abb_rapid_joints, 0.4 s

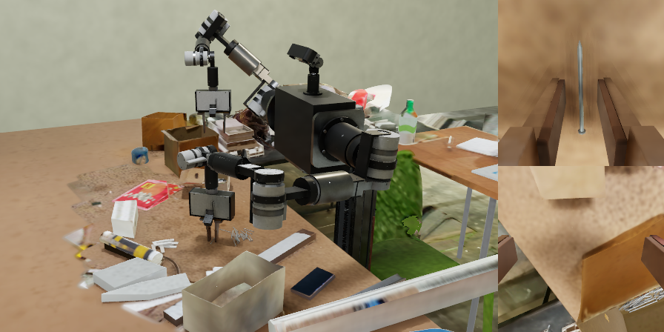R joints 45 63 -17 -109 129 84 7, 289 -307 229, -1 0 -100, 92 -40 -1, 73. L joints -7 76 9 -87 83 -83 54, 449 201 12, 0 -1 -100, 81 -58 0, 18. Camera 857 1677 822, -32 -88 -34, -94 34 0
T_ROB_R: MoveAbsJ [44.6,62.9,-17.1,-109.3,129.2,83.5,7.3], vmax, fine, tool0;
T_ROB_R: g_MoveTo 73.4;
T_ROB_L: MoveAbsJ [-6.7,75.7,8.7,-87.3,83.0,-82.9,53.8], vmax, fine, tool0;
T_ROB_L: g_MoveTo 17.9;

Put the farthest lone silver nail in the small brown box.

T_ROB_R: g_MoveTo 74.0;
T_ROB_L: MoveAbsJ [-6.7,75.6,8.8,-87.4,82.9,-82.9,53.8], vmax, fine, tool0;
T_ROB_L: g_MoveTo 6.7;
